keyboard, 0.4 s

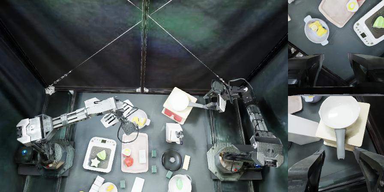R 353 1052 479, -71 69 11, 26 11 96, 51. L -95 977 358, 4 99 9, -77 9 -63, 46. Camera 1260, 2 90 44, 100 -2 0

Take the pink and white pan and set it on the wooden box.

R> w1
